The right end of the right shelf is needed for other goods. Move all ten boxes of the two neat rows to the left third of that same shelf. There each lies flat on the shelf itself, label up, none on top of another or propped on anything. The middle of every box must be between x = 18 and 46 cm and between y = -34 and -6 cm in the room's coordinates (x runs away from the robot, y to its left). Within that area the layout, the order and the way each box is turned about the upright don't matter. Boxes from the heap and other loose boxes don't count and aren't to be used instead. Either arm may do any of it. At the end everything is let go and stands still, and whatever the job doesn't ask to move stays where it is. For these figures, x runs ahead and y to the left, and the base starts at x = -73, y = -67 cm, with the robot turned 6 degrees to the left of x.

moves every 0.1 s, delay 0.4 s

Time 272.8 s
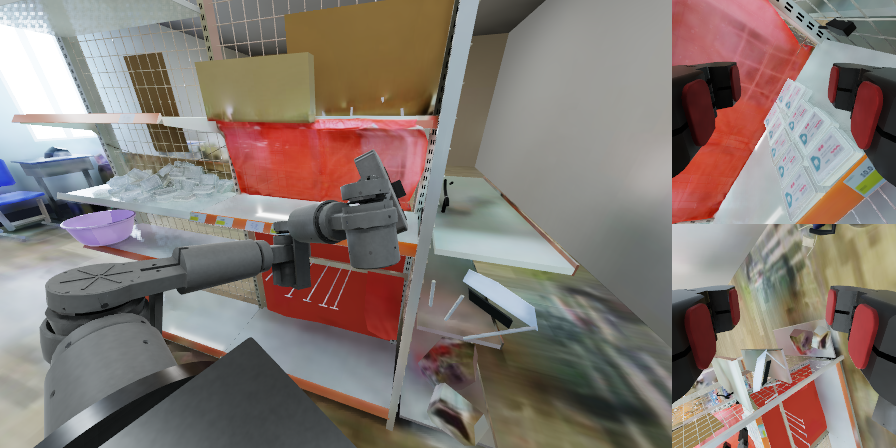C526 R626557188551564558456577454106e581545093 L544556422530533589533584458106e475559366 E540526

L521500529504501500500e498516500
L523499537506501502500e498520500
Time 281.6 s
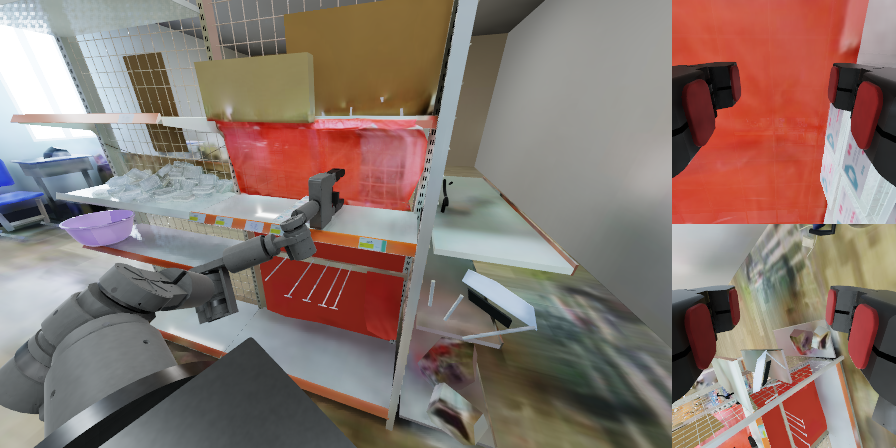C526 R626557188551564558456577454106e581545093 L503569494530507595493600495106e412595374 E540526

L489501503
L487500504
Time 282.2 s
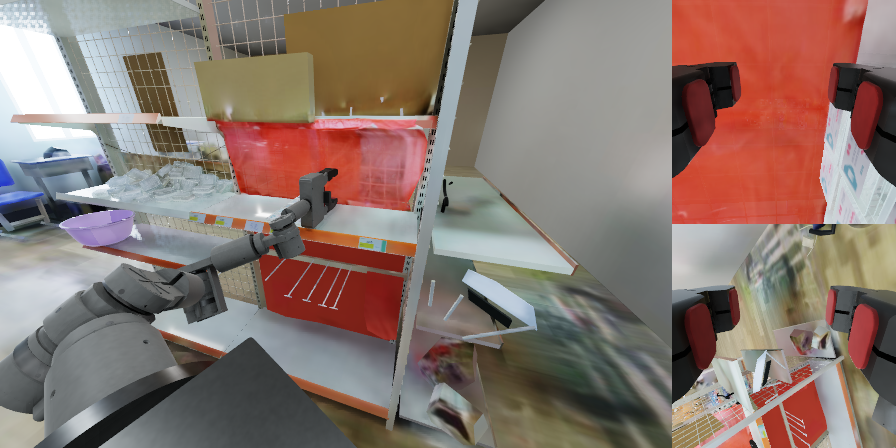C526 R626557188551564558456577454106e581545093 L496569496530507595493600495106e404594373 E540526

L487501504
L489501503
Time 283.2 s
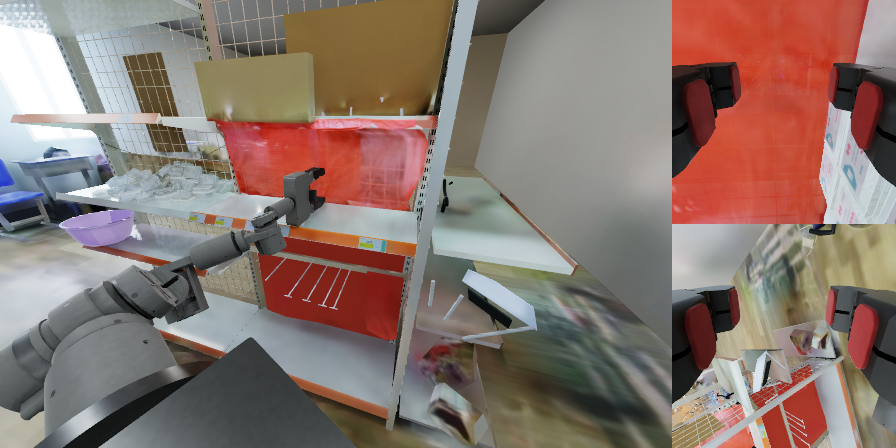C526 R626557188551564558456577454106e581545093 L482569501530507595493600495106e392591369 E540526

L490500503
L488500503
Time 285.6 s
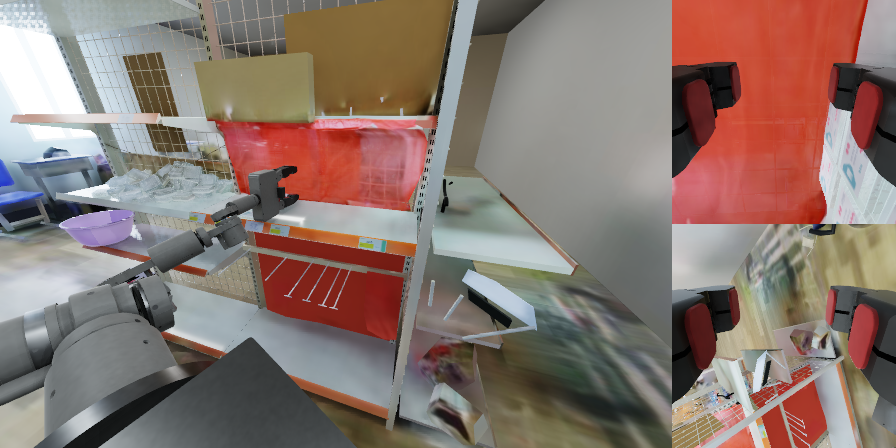C526 R626557188551564558456577454106e581545093 L450570510530507595493600495106e374588357 E540526

L500496498
L508491493
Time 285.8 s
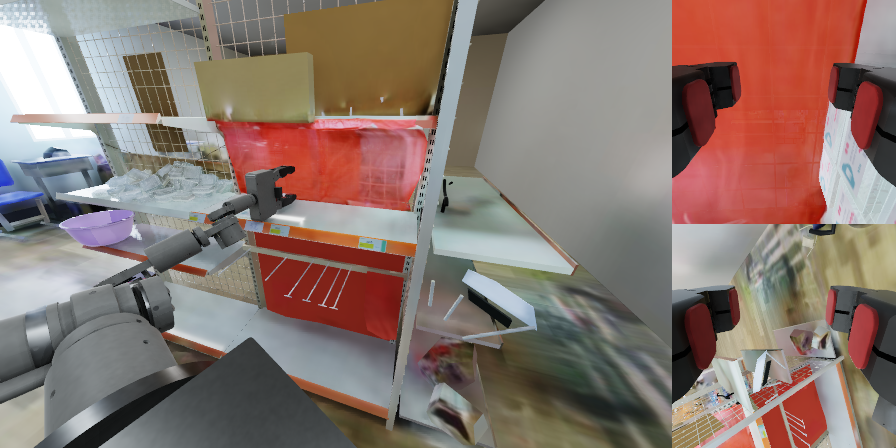C526 R626557188551564558456577454106e581545093 L447570511530507595493600495106e373588356 E540526

L506485485499500500500
L503480476498500500500e489484496
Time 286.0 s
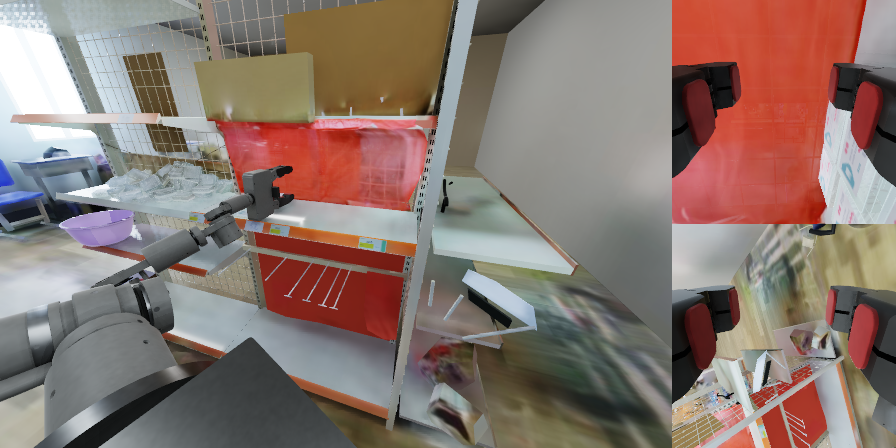C526 R626557188551564558456577454106e581545093 L444570512530507595493600495106e372588355 E540526

L501489485
L500499497
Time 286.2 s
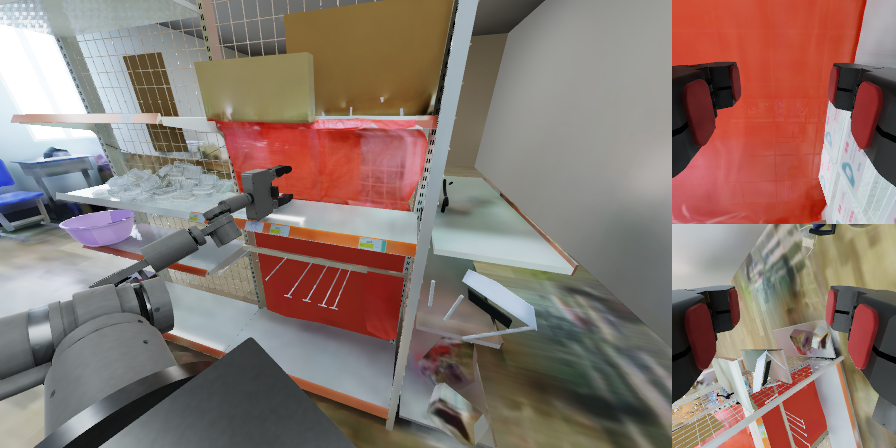C526 R626557188551564558456577454106e581545093 L446568511530507595492600495106e372586355 E540526

hold
hold
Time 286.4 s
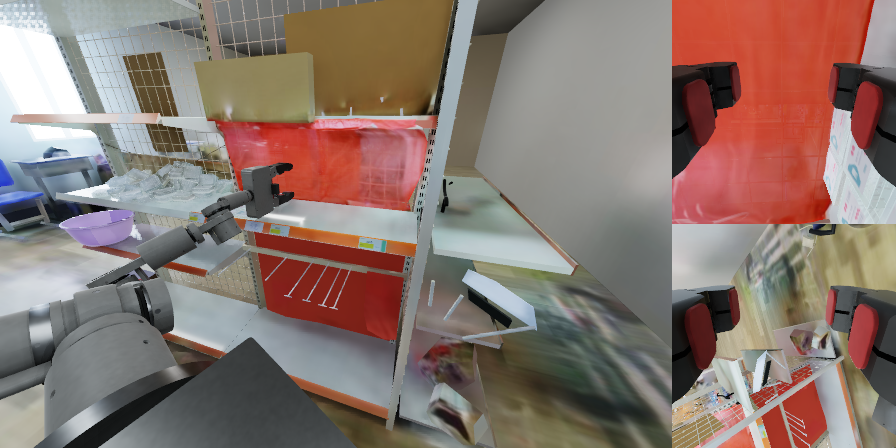C526 R626557188551564558456577454106e581545093 L446563506530508595493600494106e370584355 E540526

hold
L497487484494499496500
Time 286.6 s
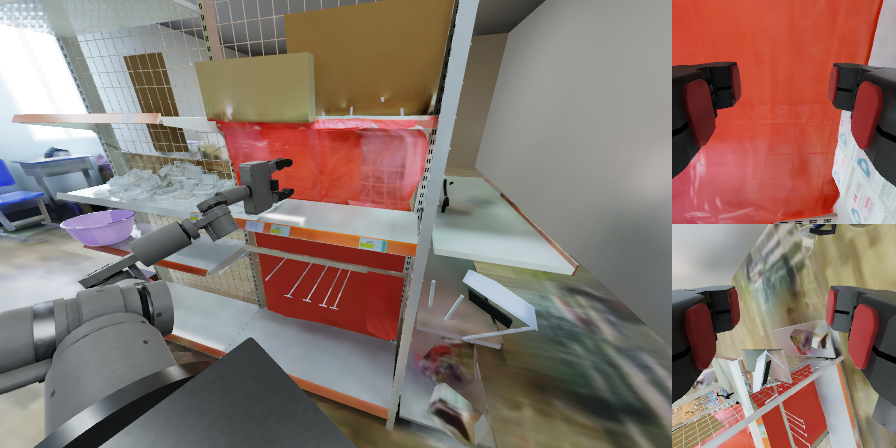C526 R626557188551564558456577454106e581545093 L447561505530508595492600494106e369582355 E540526

L495474468489499491500
L496474464487498489500
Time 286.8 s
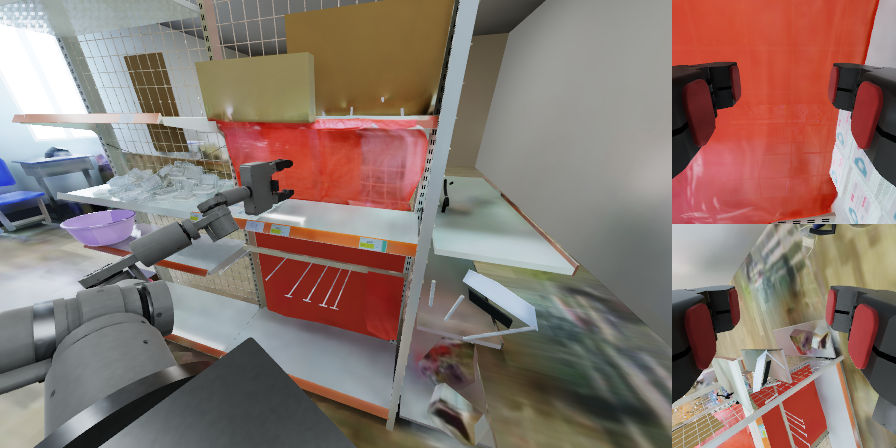C526 R626557188551564558456577454106e581545093 L447562505530508595492600494106e370582355 E540526

L495474464487497490500
L493473465487496490500
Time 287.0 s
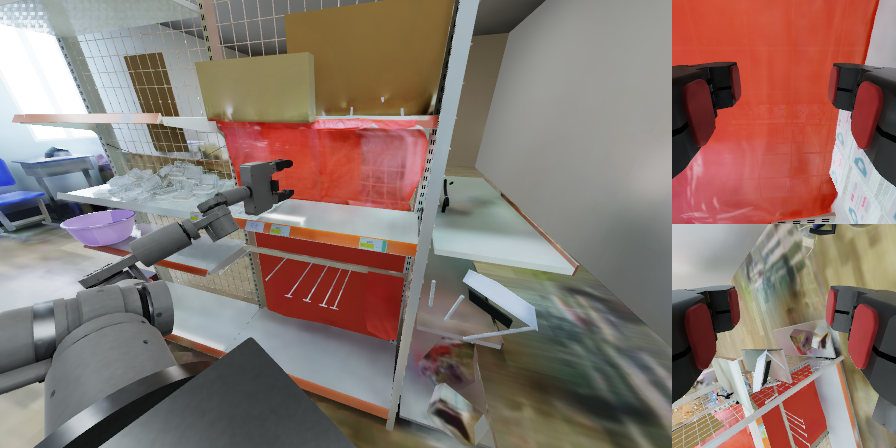C526 R626557188551564558456577454106e581545093 L445562503528512595495599489106e369580355 E540526

L492473465487496490500
L491472465487496490500
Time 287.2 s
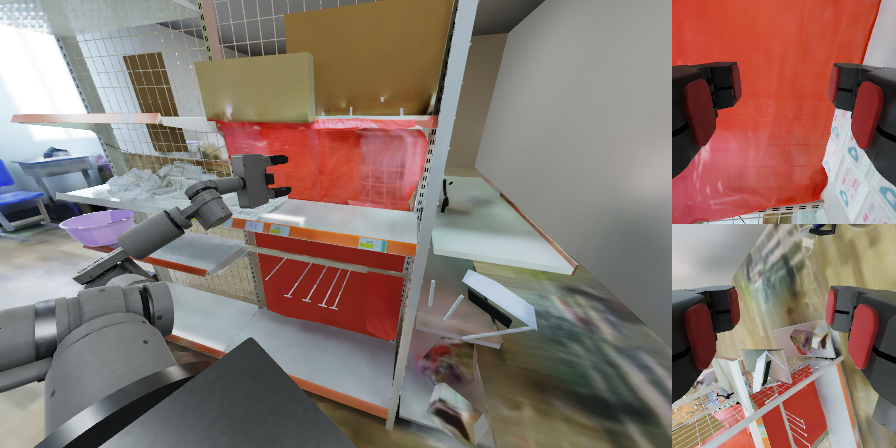C526 R626557188551564558456577454106e581545093 L444554495529518594503598481106e368575356 E540526

L493472465487496490500
L493471465488496490500
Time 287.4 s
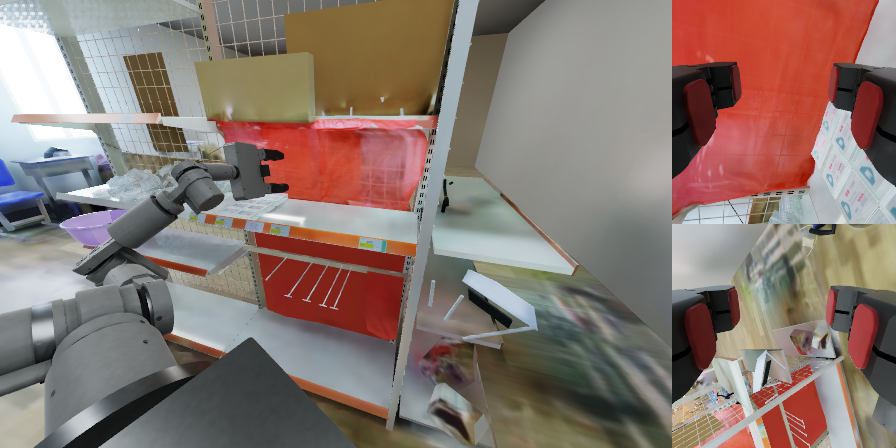C526 R626557188551564558456577454106e581545093 L442549487527525593511595471106e369568358 E540526

L492471464488496490500
L496483479493498494500
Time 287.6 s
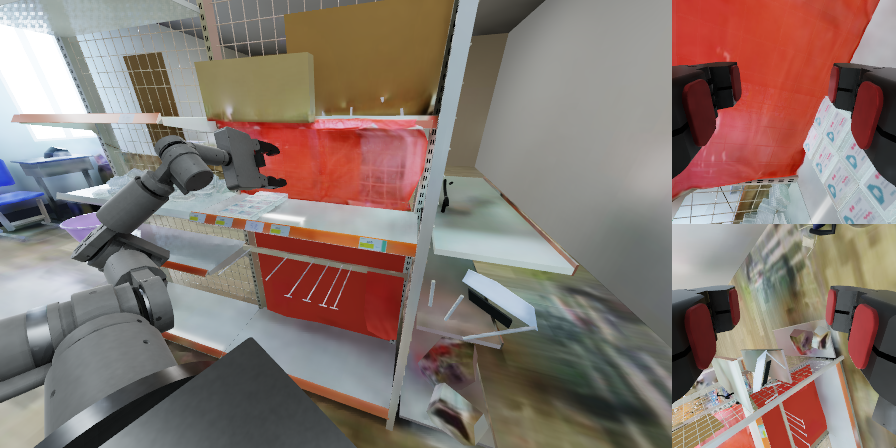C526 R626557188551564558456577454106e581545093 L440543480527532591519591462106e370559359 E540526

L499495495
hold
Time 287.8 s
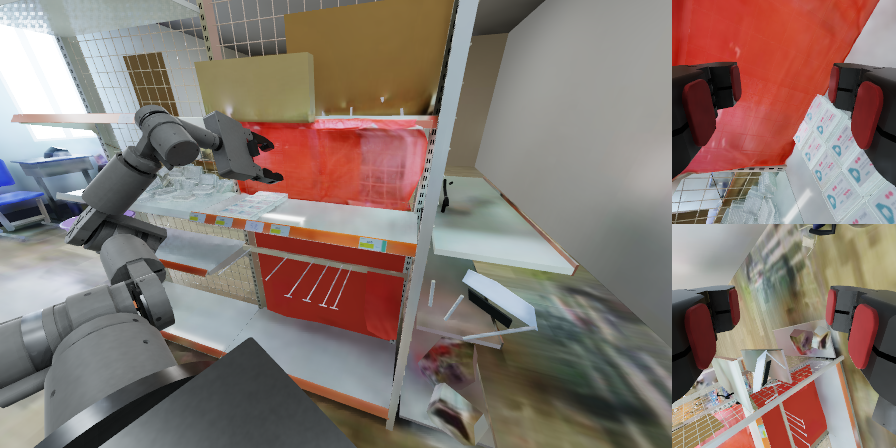C526 R626557188551564558456577454106e581545093 L439537473526539588527585455106e371548358 E540526

hold
hold
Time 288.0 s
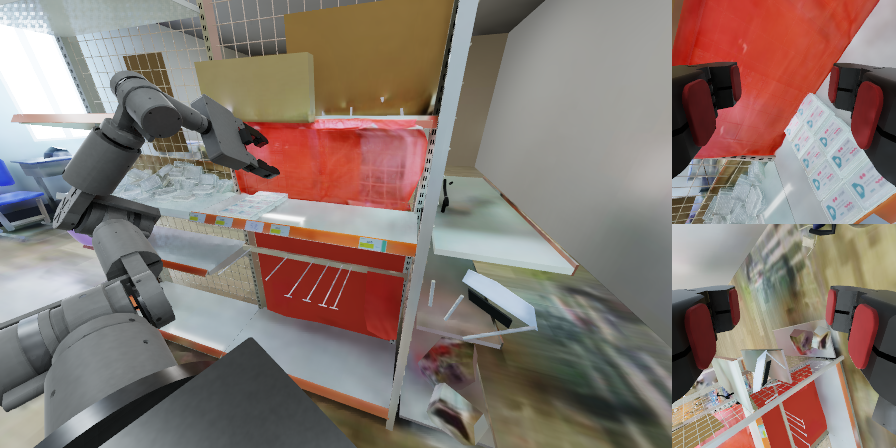C526 R626557188551564558456577454106e581545093 L437530467527541587532581451106e371542357 E540526

hold
hold
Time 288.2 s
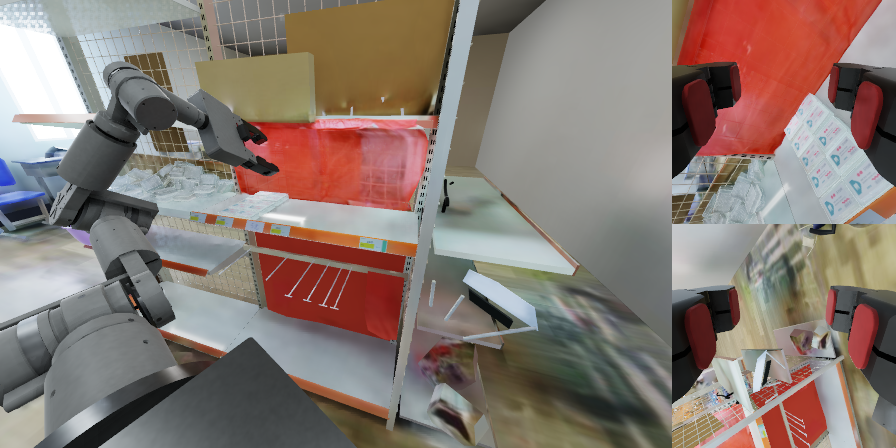C526 R626557188551564558456577454106e581545093 L437531467527542587532581451106e371540357 E540526

hold
hold
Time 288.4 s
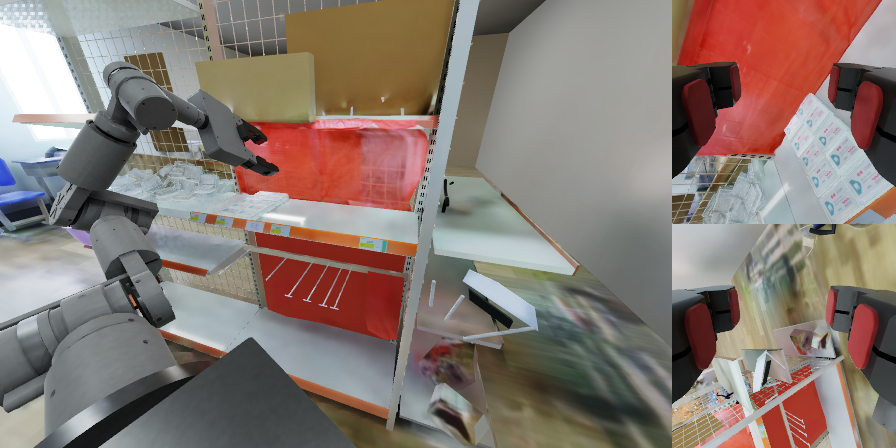C526 R626557188551564558456577454106e581545093 L437531467527542587532581451106e371540357 E540526

hold
hold
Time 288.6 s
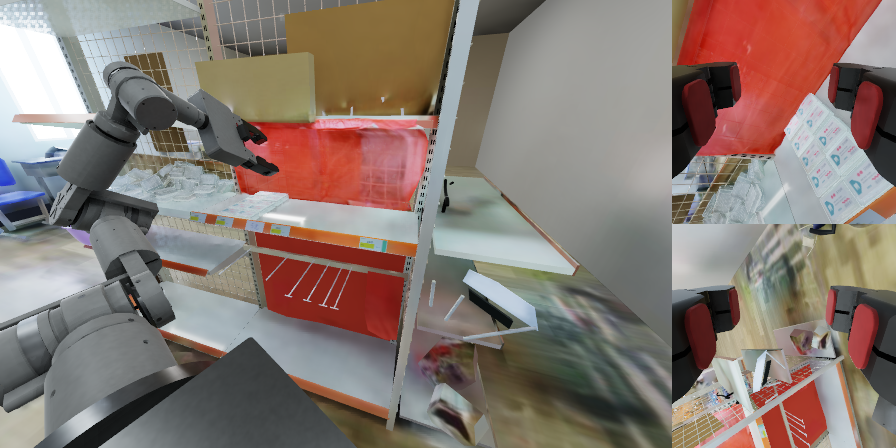C526 R626557188551564558456577454106e581545093 L437531467527542587532581451106e371540357 E540526

hold
hold
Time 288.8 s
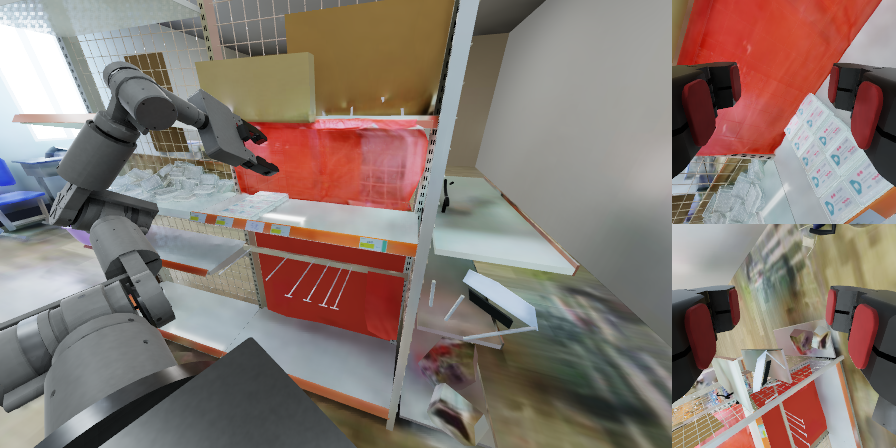C526 R626557188551564558456577454106e581545093 L437531467527542587532581451106e371540357 E540526

hold
hold
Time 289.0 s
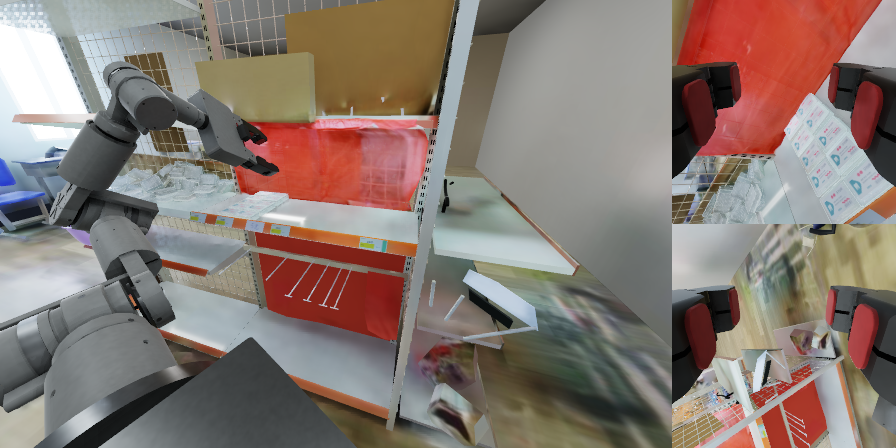C526 R626557188551564558456577454106e581545093 L437531467527542587532581451106e371540357 E540526

hold
hold
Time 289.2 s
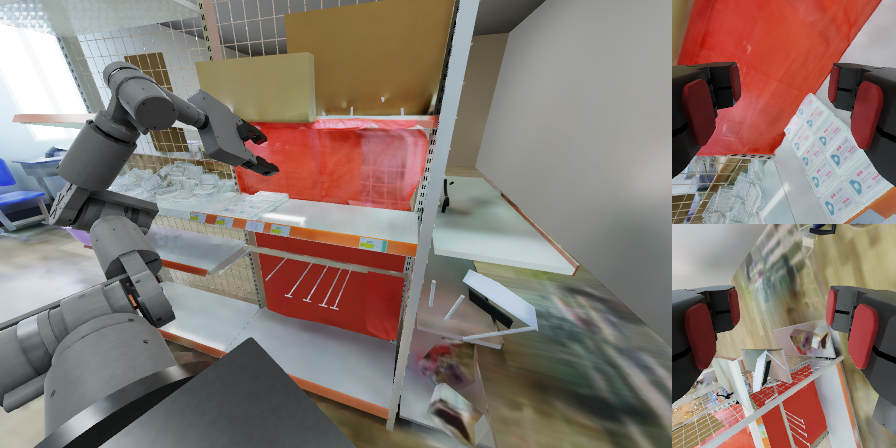C526 R626557188551564558456577454106e581545093 L437531467527542587532581451106e371540357 E540526

done
